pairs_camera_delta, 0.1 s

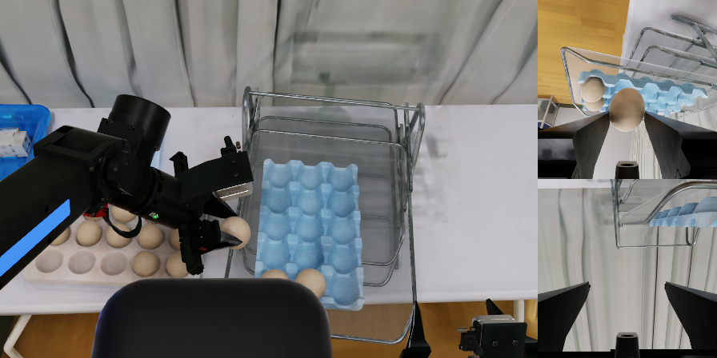R 217 156 655, -5 -73 68, -100 2 -6, 86. L -50 63 718, 65 35 68, -19 -78 59, 40. Camera 856, 3 -59 -80

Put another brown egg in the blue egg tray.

R: position x=+0 y=+0 z=+0 | L: position x=+62 y=+3 z=-22 rotation rx=+0.0 ry=+2.0 rz=+3.6 grip=-7
